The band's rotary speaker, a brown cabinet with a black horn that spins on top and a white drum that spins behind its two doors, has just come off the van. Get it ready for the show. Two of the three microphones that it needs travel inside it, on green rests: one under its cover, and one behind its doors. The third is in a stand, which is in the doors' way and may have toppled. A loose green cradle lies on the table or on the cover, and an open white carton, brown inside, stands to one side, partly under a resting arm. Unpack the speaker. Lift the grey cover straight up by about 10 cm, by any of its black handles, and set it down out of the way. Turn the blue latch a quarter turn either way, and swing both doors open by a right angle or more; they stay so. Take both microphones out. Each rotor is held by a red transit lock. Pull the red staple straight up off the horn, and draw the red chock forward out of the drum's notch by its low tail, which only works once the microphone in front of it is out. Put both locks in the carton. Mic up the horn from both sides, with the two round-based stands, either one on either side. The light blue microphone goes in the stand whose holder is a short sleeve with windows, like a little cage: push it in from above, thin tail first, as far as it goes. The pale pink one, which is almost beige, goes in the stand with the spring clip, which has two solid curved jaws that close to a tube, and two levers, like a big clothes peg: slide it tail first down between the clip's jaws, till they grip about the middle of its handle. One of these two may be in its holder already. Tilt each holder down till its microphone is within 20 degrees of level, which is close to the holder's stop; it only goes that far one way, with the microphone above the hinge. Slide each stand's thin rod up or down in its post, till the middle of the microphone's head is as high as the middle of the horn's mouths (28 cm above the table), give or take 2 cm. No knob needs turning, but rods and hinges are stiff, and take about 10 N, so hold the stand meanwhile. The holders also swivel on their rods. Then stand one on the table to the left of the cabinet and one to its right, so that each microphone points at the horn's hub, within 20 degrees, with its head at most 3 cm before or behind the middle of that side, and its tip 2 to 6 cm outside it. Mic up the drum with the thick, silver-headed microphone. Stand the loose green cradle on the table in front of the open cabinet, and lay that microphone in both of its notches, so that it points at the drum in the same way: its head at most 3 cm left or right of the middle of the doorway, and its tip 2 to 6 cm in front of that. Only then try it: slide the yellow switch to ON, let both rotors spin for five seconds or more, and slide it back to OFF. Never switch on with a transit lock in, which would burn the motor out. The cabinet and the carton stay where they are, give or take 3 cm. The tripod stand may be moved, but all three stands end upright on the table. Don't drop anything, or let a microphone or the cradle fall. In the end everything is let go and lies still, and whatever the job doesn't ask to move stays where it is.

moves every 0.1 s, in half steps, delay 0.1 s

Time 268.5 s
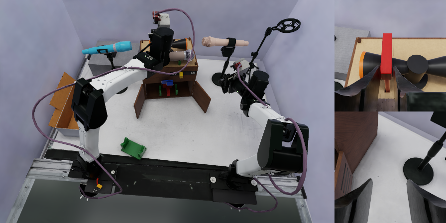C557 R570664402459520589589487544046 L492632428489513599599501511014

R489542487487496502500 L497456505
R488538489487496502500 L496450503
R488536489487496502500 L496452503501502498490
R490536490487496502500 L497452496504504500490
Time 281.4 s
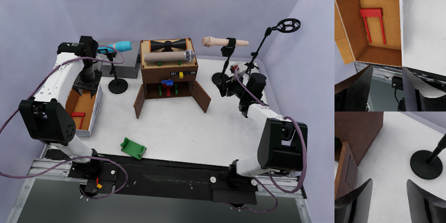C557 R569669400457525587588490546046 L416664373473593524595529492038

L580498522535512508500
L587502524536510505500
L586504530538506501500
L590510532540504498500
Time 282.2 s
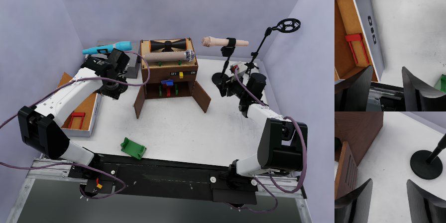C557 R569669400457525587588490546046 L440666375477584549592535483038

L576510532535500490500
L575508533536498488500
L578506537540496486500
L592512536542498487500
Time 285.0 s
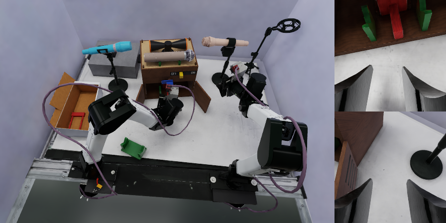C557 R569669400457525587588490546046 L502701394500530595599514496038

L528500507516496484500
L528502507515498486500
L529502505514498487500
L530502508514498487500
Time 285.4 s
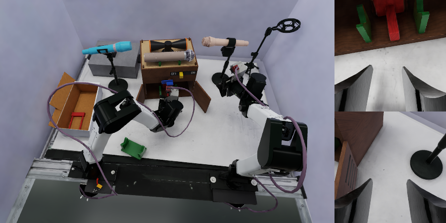C557 R569669400457525587588490546046 L503703396500527596599511497038

L529498505512498486500
L528490504512498486500
L524484502511498488500
L524484502511498488500
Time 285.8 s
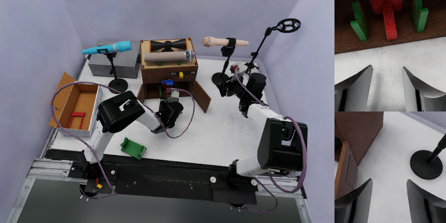C557 R569669400457525587588490546046 L504705396500525597599510498038

L522486501510498490500
L522488501508498491500
L521490500508500491500
L522490498508500491500
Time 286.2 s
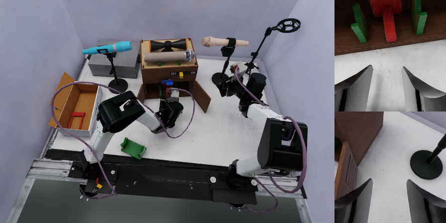C557 R569669400457525587588490546046 L505705397500524597600508498038

L520492497507500492500
L520492497507500492500
L520492497507500492500
L520492497507500492500
L520492497507500492500
L520492497507500492500
L517492498507500492500
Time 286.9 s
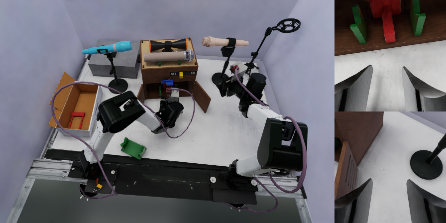C557 R569669400457525587588490546046 L505704397500523597600508498038

L511494501506498494500
L503496502
L500496504
hold
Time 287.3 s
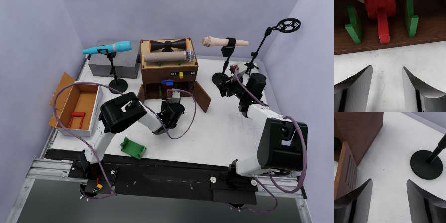C557 R569669400457525587588490546046 L507704396501521598600505498038

hold
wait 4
L498502515500498500500
L495502529501494498500
L493502544502492497500
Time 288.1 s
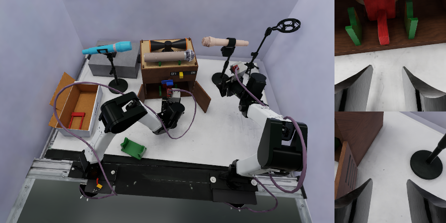C557 R569669400457525587588490546046 L508703397500520598600504499038

L488504553502490497500
L482504545501490498500
L483504543501490498500
L487502536501492498500
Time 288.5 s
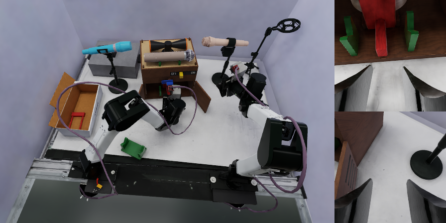C557 R569669400457525587588490546046 L508704402497519598600503502038

L490502531501494498500
L485504531501494498500
L483504530500494500500
L486502529501494498500
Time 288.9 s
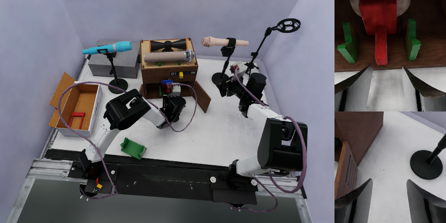C557 R569669400457525587588490546046 L508704406495518598600501505038

L487502527501494498500
L487502527501494498500
L485502526501494498500
L487502523
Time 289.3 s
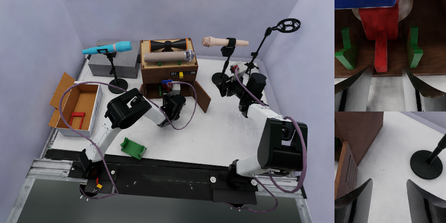C557 R569669400457525587588490546046 L508704409493517598600500507038

L486500517
L488500514
L488500509
L488500509
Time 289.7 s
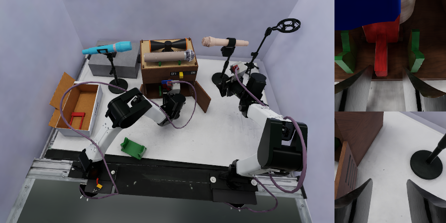C557 R569669400457525587588490546046 L507704411492517598600500508038

L488500509
L488500509
L488500509
L488500509
L492500507
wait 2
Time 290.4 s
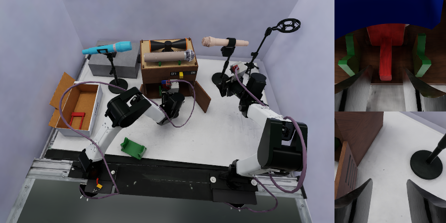C557 R569669400457525587588490546046 L506704412491517598600500510038

hold
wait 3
L503500499498500499462
L503502499498500499462
L503500499498500499476
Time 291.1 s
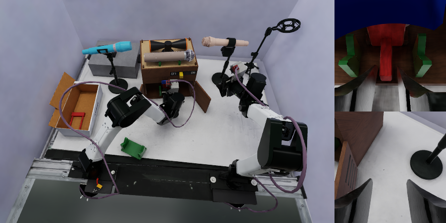C557 R569669400457525587588490546046 L506704412490517598600500510025

L503500499497500501485
L503500499497500501485
L503500499497500501485
hold
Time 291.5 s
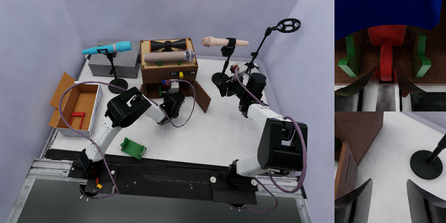C557 R569669400457525587588490546046 L506704412490517598600500510016

hold
L504500481
L504500465
L505500450
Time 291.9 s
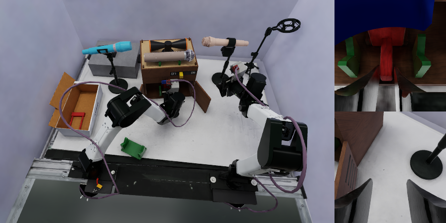C557 R569669400457525587588490546046 L506704412490517598599500510016

L502498439
L504496424
L504494420
L503490412
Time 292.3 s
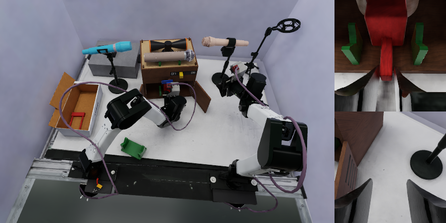C557 R569669400457525587588490546046 L507704406490517598599500511016

L503486410
L503478405
L503474405
L494466405502498497490
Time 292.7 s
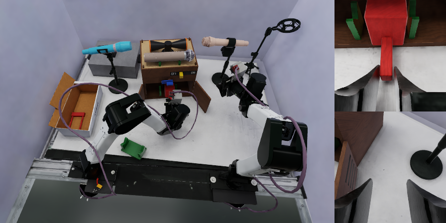C557 R569669400457525587588490546046 L509704396491518598600502509016

L488460404502498497490
L480468429
L460448429497506496490
L438432423495514497490
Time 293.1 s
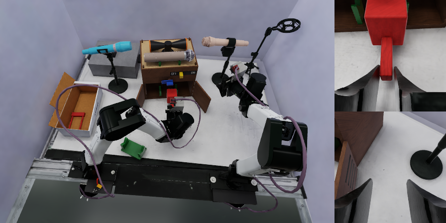C557 R569669400457525587588490546046 L511700382495519598600501505016

L414412412489526499490
L422392410486536492490
L419396420483540493490
L409414430479538500490
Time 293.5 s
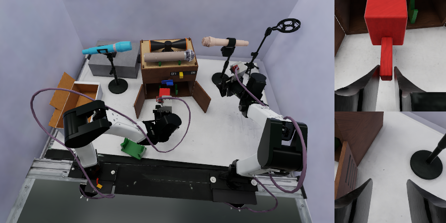C557 R569669400457525587588490546046 L500686372503522598600497497016

L396434448474532509490
L384450465472526517490
L371464485468518524490
L368470494467514525490
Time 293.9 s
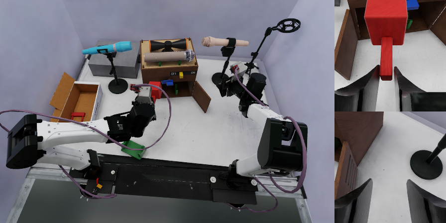C557 R569669400457525587588490546046 L484664365520527594598486483016

L389476497467512523490
L408480496471512518490
L423490493472512517490
L450502490476514514490
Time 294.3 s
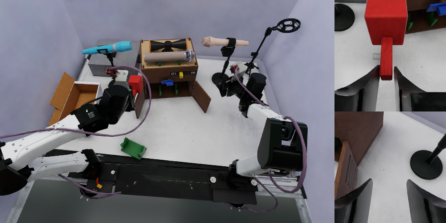C557 R569669400457525587588490546046 L466657367517538591598488487016

L449500497478512511490
L446494502480510507490
L428488510481506505490
L446484506489508503490
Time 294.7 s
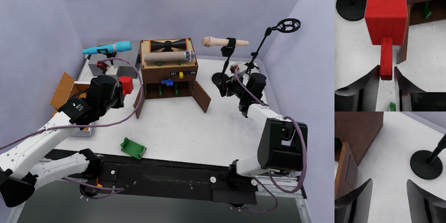C557 R569669400457525587588490546046 L452657368512551585599492490016

L453490506489510503490
L451498509486510504490
L438500516485506503490
L449496517489504503490
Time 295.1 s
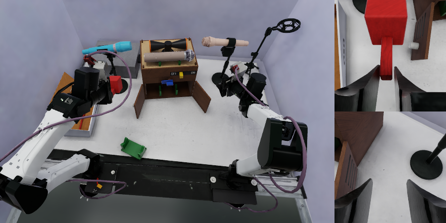C557 R569669400457525587588490546046 L440656370508558581600493496016

L457502519489508503490
L454510520487508502490
L439510527487504502490
L448502523492502502490
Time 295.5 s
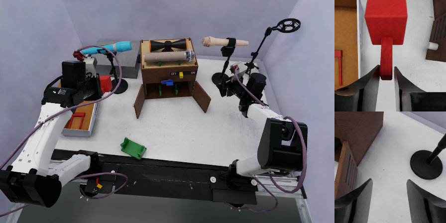C557 R569669400457525587588490546046 L429657372503565576600494502016

L452504524492506502490
L450500524494506503490
L431502532491502504490
L443504528493502505490
